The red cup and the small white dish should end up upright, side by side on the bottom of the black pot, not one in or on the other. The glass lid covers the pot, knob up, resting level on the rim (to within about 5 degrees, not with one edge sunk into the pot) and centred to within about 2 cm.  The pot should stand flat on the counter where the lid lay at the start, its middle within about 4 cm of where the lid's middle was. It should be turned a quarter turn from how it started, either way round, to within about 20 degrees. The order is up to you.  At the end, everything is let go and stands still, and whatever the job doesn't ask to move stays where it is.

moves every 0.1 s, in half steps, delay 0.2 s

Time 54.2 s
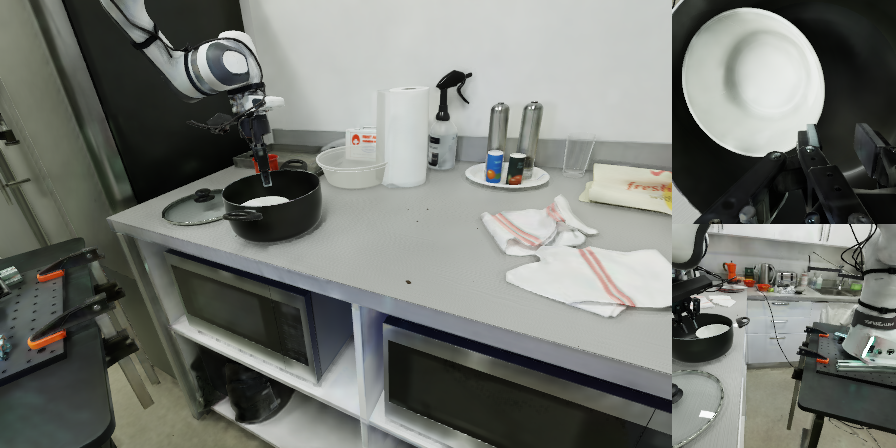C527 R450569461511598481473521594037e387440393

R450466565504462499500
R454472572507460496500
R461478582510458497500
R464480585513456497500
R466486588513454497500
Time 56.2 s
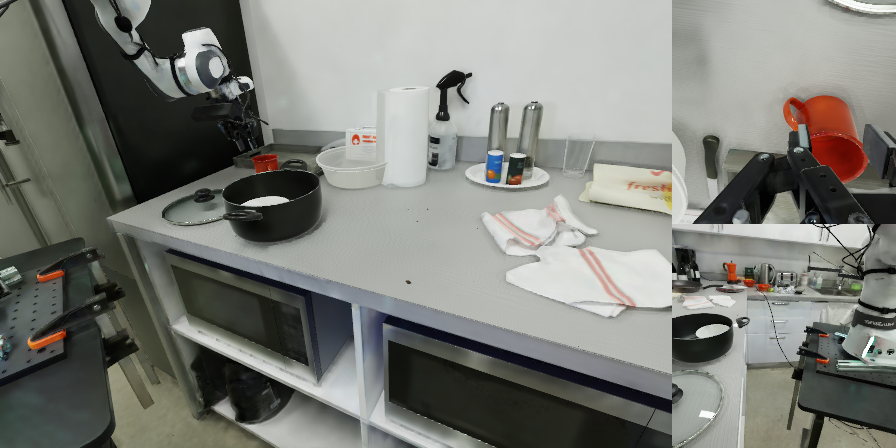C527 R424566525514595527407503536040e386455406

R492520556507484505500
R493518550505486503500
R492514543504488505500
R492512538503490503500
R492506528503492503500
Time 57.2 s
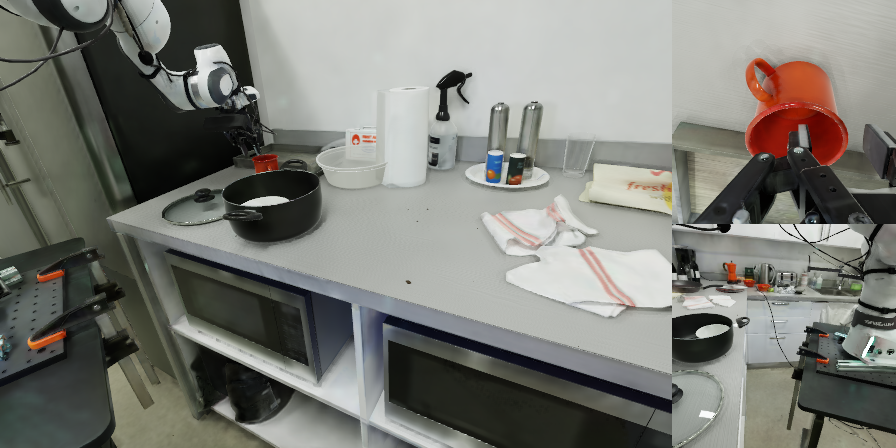C527 R423573537510594533404501527040e388469411

R492504512497494503500
R492500509497494503500
R491496508497494503500
R491494505497494503500
R490496503497496503500
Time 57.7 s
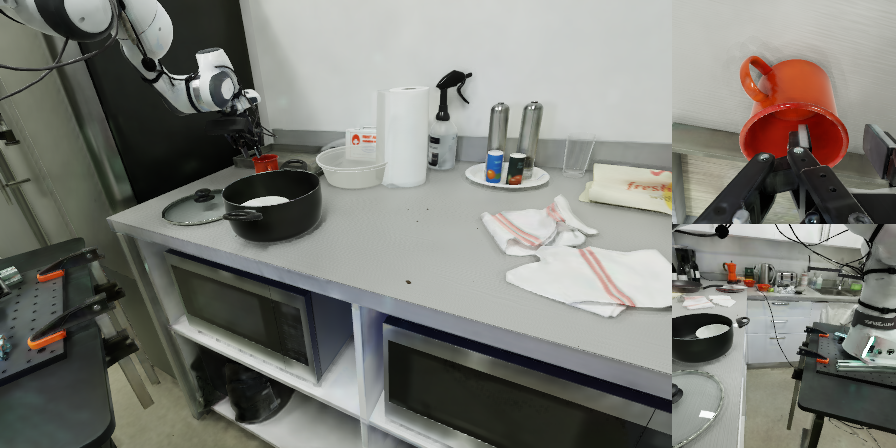C527 R423575539510594534404501527040e388471412

R491496502
R493498501
R496500501
hold
hold
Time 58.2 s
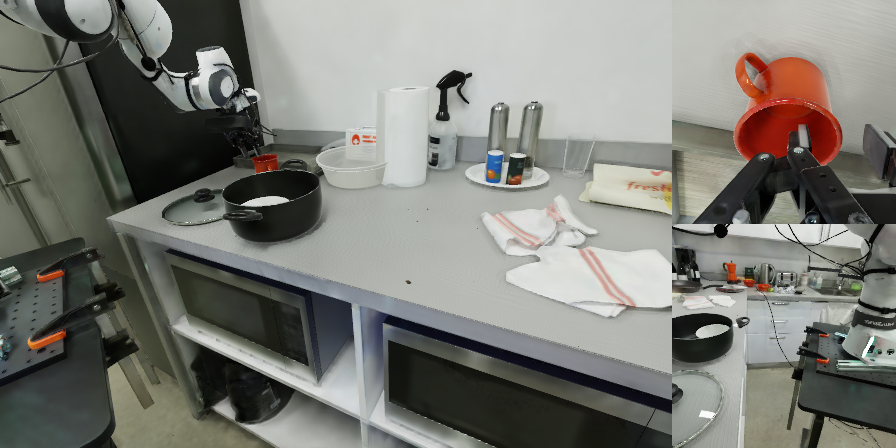C527 R422574539509594533403500525040e387471413

hold
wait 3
R503524516512500498500
R506548532520500496500
R509562536520500496500
R511566532515500496500
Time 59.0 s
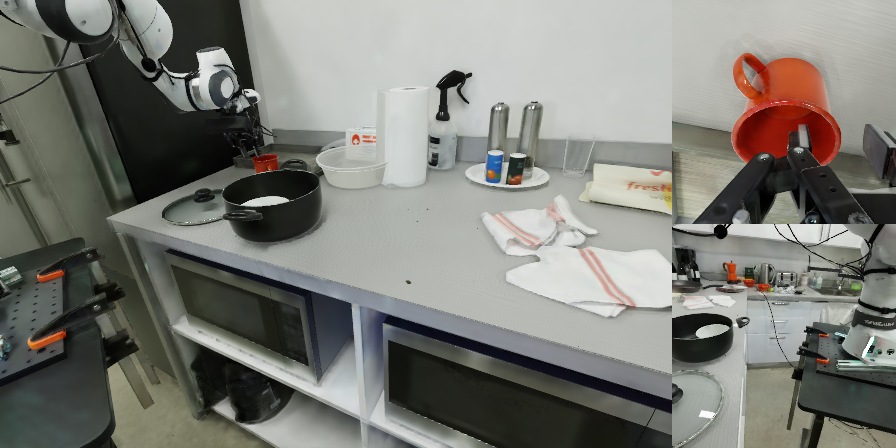C527 R422576541508593535403499525040e387474413

R515552527509500495500
R515532524508500494500
R514514523506500492500
R511504517506500492500
R510498515505498493460
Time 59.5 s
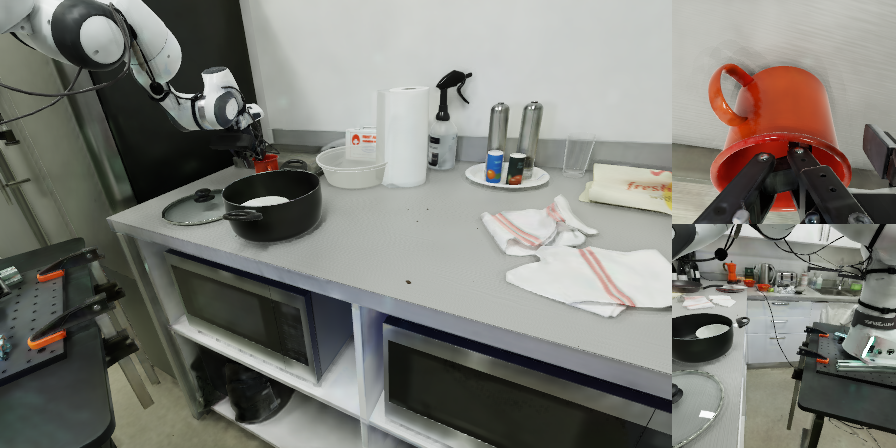C527 R422586543508592539403497525040e388482415

R509498511505498493460
R509498508503500495463
R508500506503500495471
R507500505503500495480
R505500503502500496489
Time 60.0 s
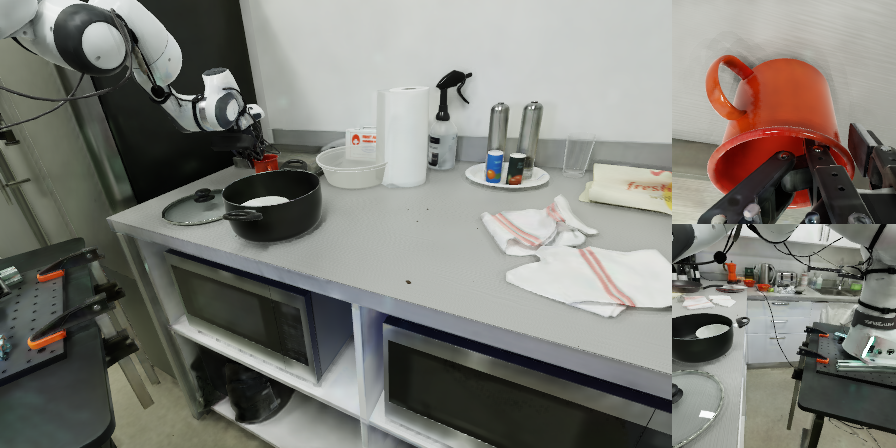C527 R423586545509591540403498525011e387484416

R500504500502500499494
R502504499500500500494
R502502499500500500494
R500504497
R500502497
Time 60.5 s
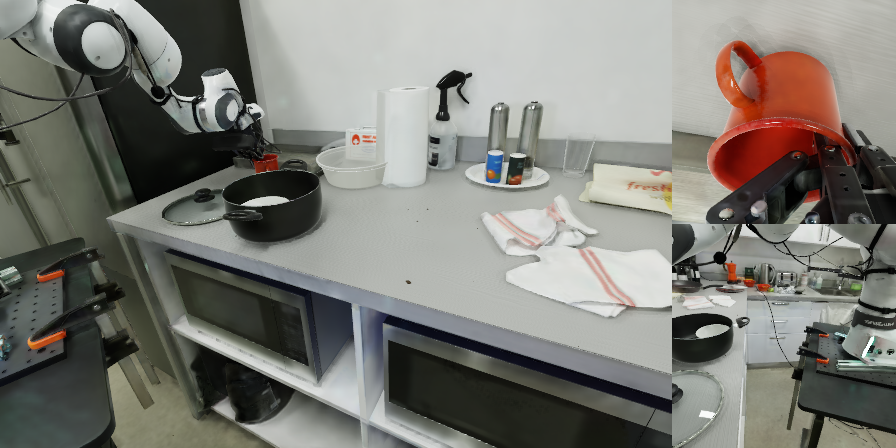C527 R424585545510591541403500524006e387482415

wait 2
R502480493
R502456490
R510420471500498500494
R516384450500494500494
R520368418498490501494
R520364392497486503494
R506398404495488504494
R500412391495486504494
R497420380497482503494
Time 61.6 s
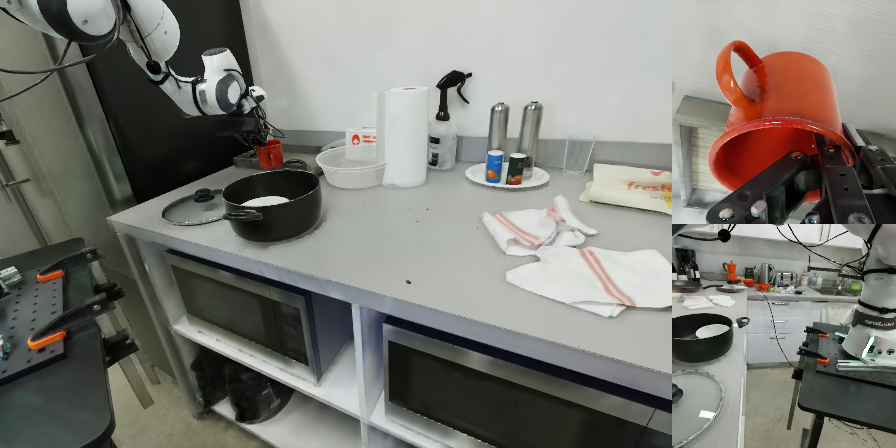C527 R431568538510590543403500522006e392469408

R497426378497482503494
R500428375497482503494
R498432382497484503494
R496436386498484501494
R495440387498484501494
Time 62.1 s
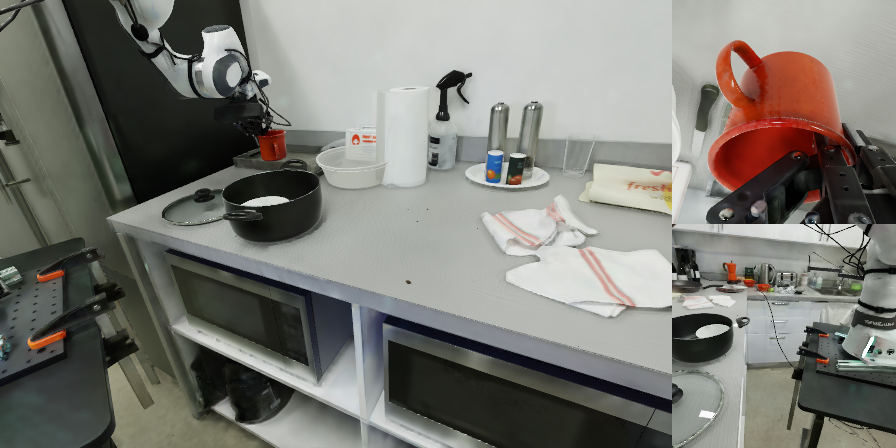C527 R437559521507590542401500515006e397453396

R494446393498484501494
R497450390498484501494
R499452389498484501494
R498454392500484500494
R500458391500484500494
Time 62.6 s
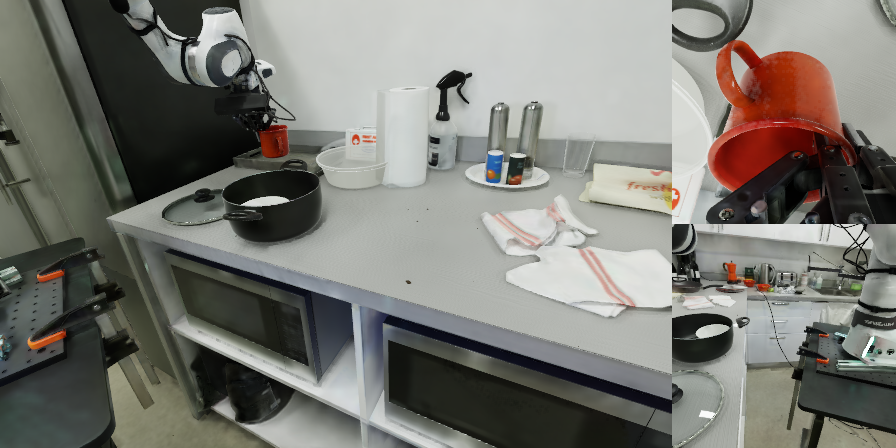C527 R442553504503591542400499508006e400444382

R500462391500486500494
R500466393499486498494
R500472393499486498494
R499476396499486498494
R499480402499488498494
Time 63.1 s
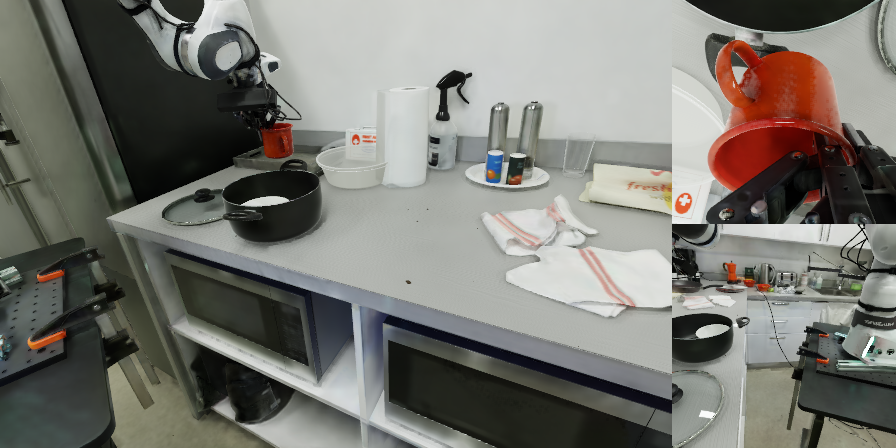C527 R448550487500590543400499502006e402438370

R491482424499490498494
R487488435499492498494
R484494446499492498494
R484496453499492498494
R485494457499494498494
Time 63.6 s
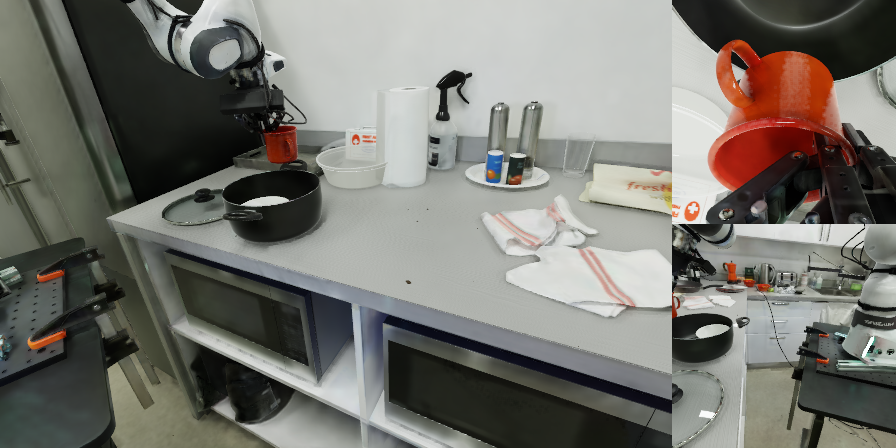C527 R451550474498590543400498498006e402435361

R486492462500494497494
R484488472500494497494
R482492476
R482496481
R483498483
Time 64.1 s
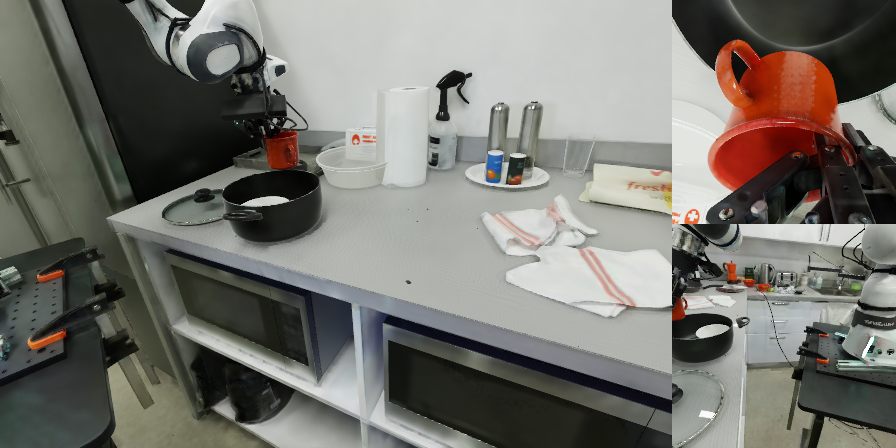C527 R452552469497590543400499497006e403434358

R483502483
R486498486
R487496487
R488494489
R490492491
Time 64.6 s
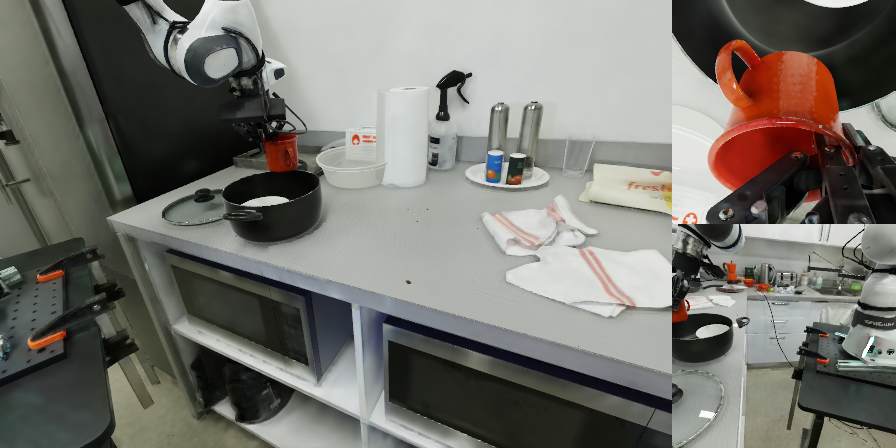C527 R452554468497590543400499496006e403434358

R490492491
R490492491
R491490492
R492490494
R495490497
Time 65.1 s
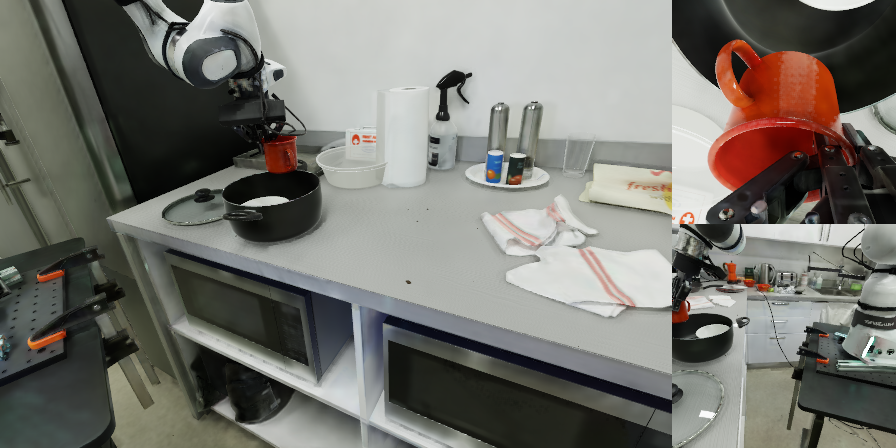C527 R451554467497590543400499495006e402434358

R496494498
hold
hold
hold
hold
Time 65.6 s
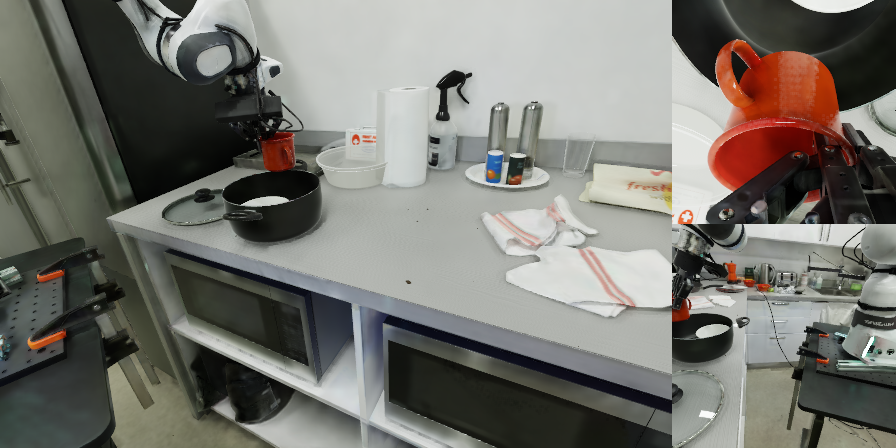C527 R450552466498591542400500495006e401432357

R501502504
R501502504
R501502504
R501502504
R501502504
R501502504
R501502504
R501502504
R501502504
R501500504
R503500503
R503498503
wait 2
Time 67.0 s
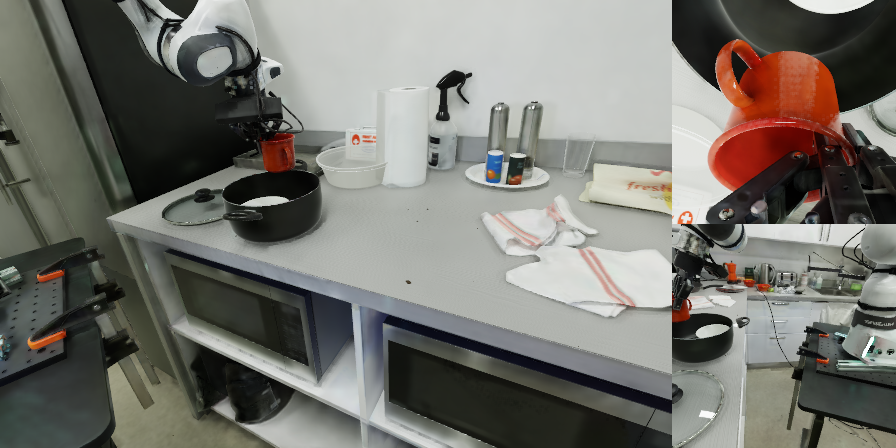C527 R450553467497590543400499495006e401433357

hold
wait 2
R497530503497490500494
R495560504497482500494
R497560503499482498494
R501578502500486500494
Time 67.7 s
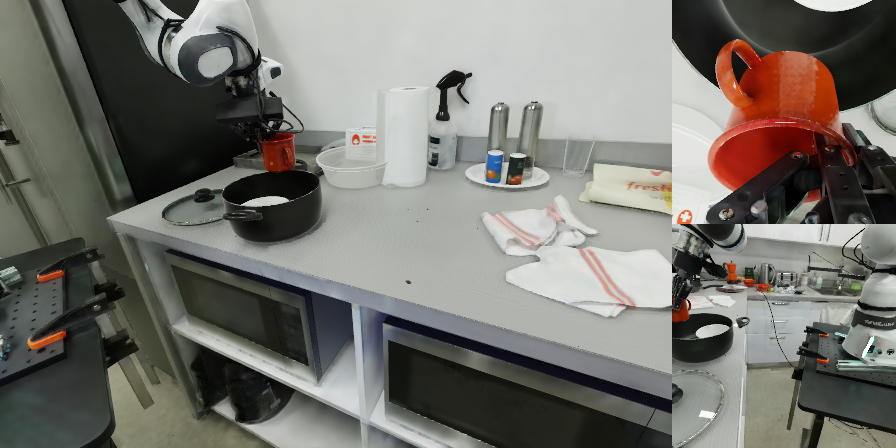C527 R449554467496590543400500492006e403434358

R507586502499490498494
R511582504500492497494
R509588505502496496494
R509592505
R510576502
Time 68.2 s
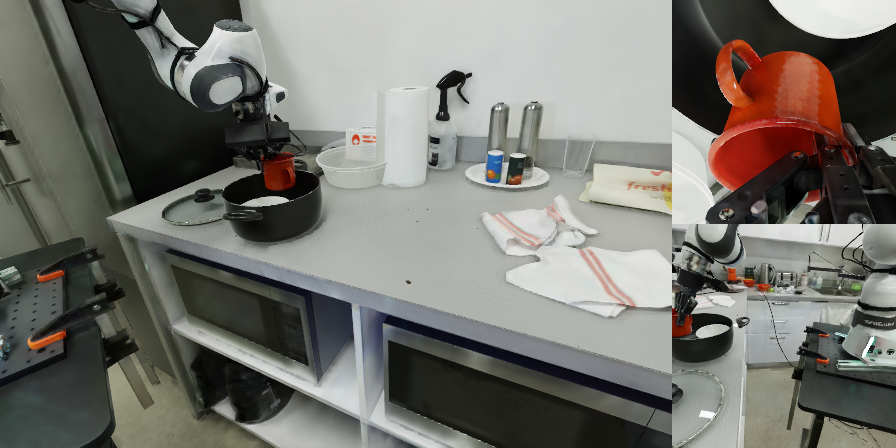C527 R448568467492591542401497486006e409442360

R510568502
R510558499501498494494
R510548499499498493494
R510540499499498493494
R510530499499498493494
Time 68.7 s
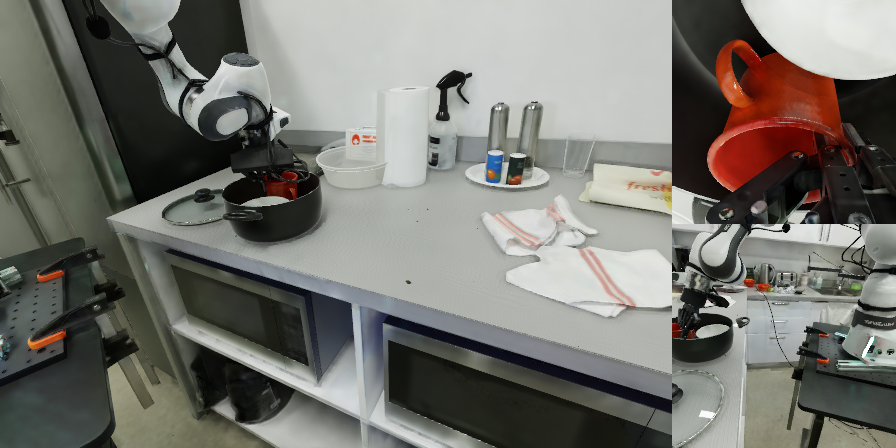C527 R448581467491590542401497486006e414449363

R510522499501498494494
R510516499501498494494
R512512498501498494494
R510512497501498494494
R509514498501498494494
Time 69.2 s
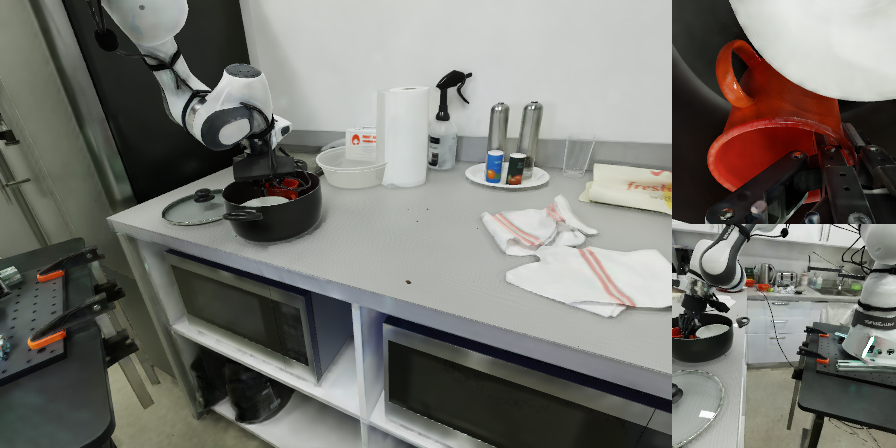C527 R448584467491590542401497486006e415452364

R509512498501498494520
R509512498501498494520
R509512498501498494519
R507512496499498496510
R505512496
R503508497
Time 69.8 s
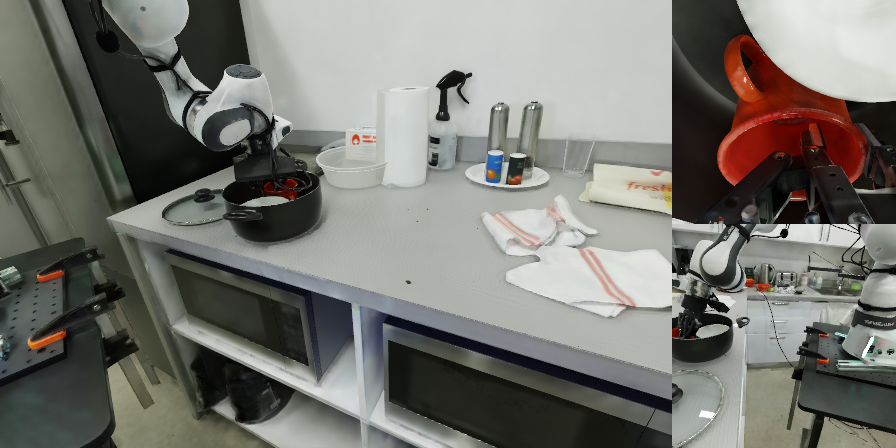C527 R449585467492590542401498485026e416452365

hold
hold
hold
hold
hold
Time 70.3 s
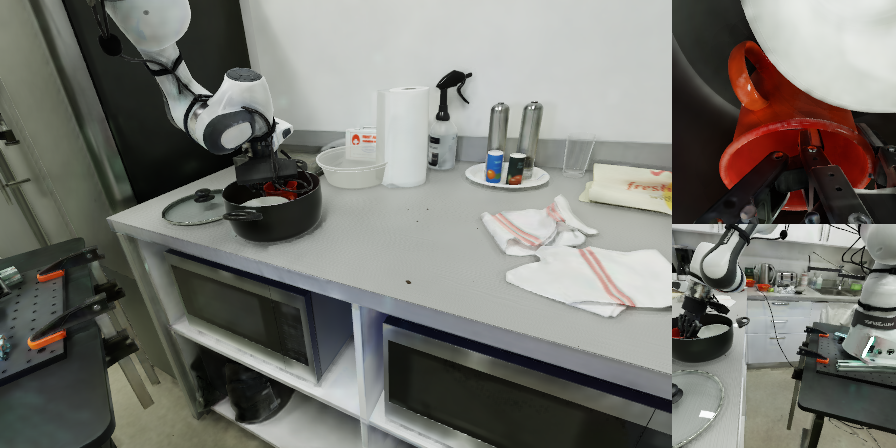C527 R449586467493591542401499485026e415452365

hold
R502464483
R503430466
R493390470497502500500
R474362472492502499500
R440380485484502500540
R409408497478504502540
R394440505477506504540
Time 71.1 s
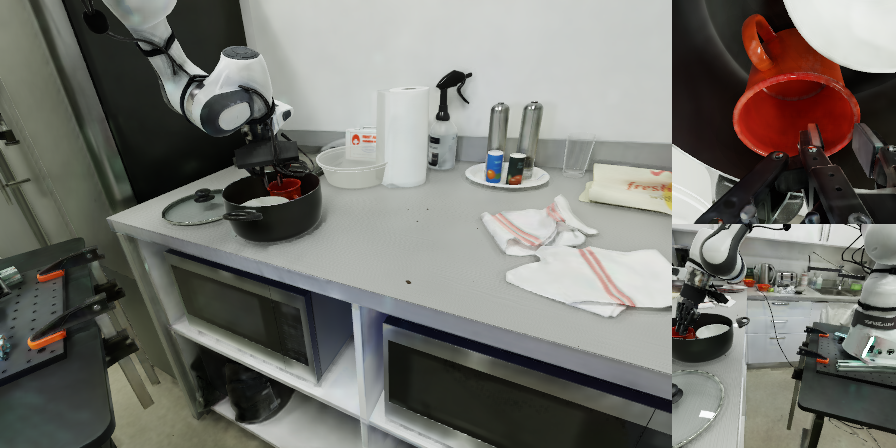C527 R451571467496590543401503485028e411445363

R388466510474508503540
R394480507473510502539
R404488504472510500531
R409492503470510499522
R410496505470510499514
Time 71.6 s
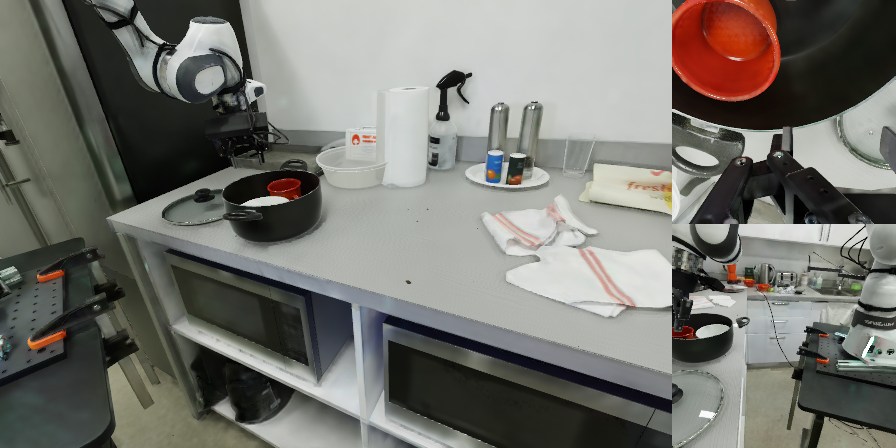C527 R433564474496595532401500485070e398435370

R416500505472510497506
R418504508472510497500
R421508511472510497500
R426510515472510497500
R426518517473510496500
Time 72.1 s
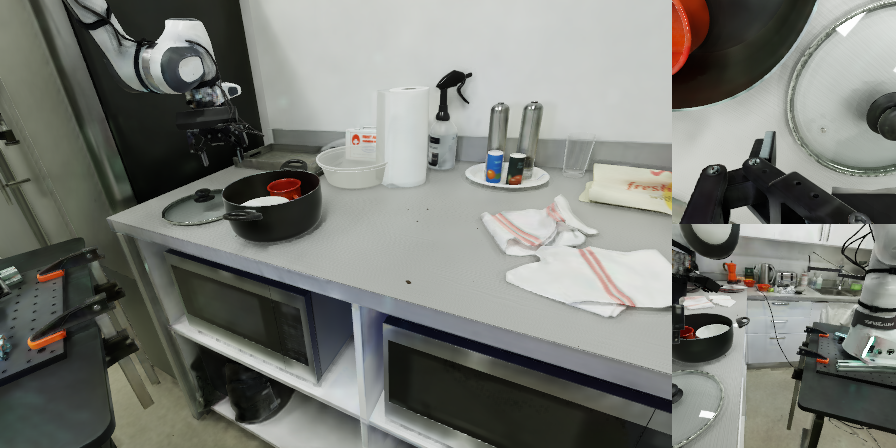C527 R416565479497598518401500488084e389432379

R427524519475510498500
R433530519477510498500
R453528513482510500500
R466534510487508500500
R477534506487508500500
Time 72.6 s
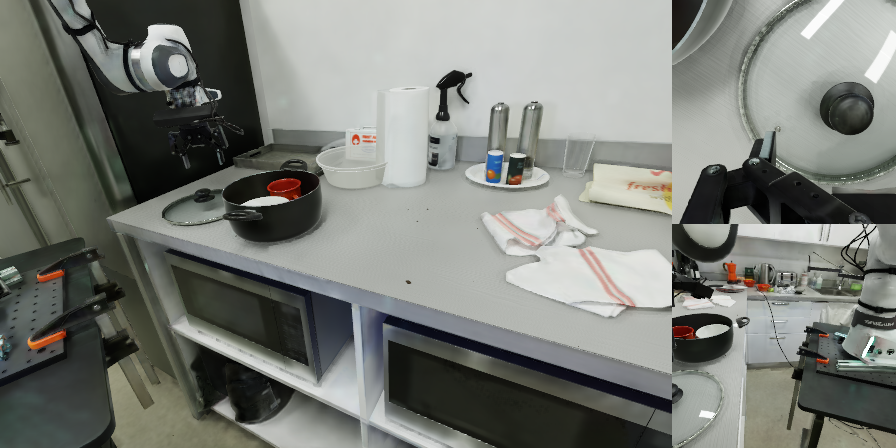C527 R401568483500600506401500490084e384433387

R481534503490508501500
R481532503490508501500
R483526501490506501500
R486520499492506499500
R490518498492506499500
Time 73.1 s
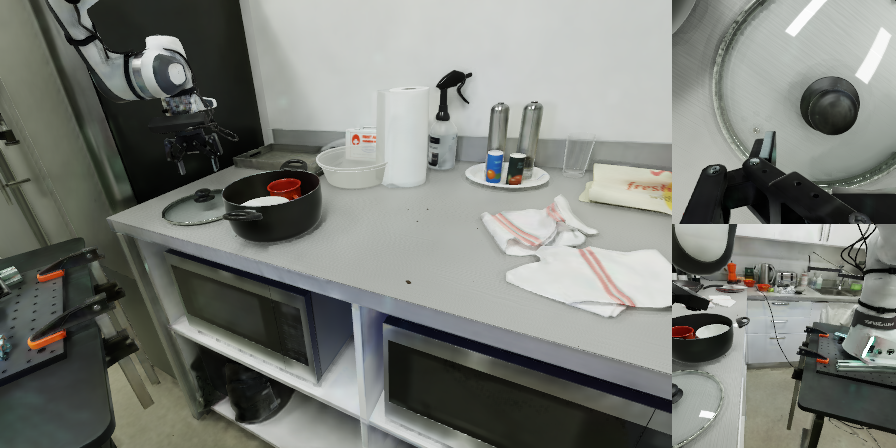C527 R397573486500600503400500491084e384437391

R493520495493506501500
R495522494493506501500
R496524493493506501500
R498518494494506499500
R498512494494506499500
